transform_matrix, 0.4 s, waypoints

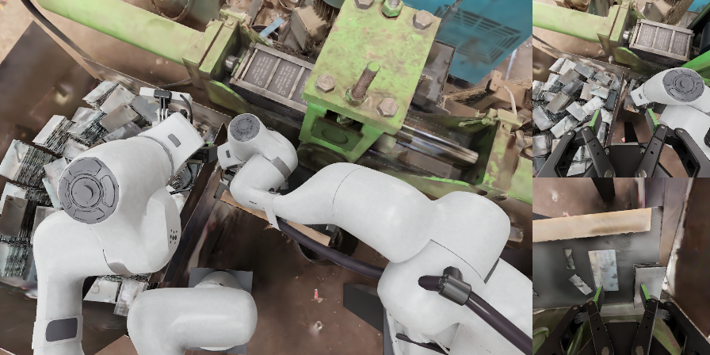R 408 231 49, 2 -1 -100, 38 92 0, 73. L 351 355 387, 49 -2 -87, -3 -100 0, 88. Camera 135 168 996, 25 2 -97, 8 -100 0
right matrix: -0.923 0.384 0.021 0.408 0.384 0.923 -0.011 0.231 -0.024 -0.002 -1.000 0.049; gripper: 0.073
left matrix: 0.870 -0.028 0.493 0.351 -0.023 -1.000 -0.017 0.355 0.493 0.003 -0.870 0.387; gripper: 0.088

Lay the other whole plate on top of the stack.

right matrix: -0.923 0.384 0.019 0.382 0.384 0.923 -0.008 0.209 -0.021 0.000 -1.000 0.053; gripper: 0.074
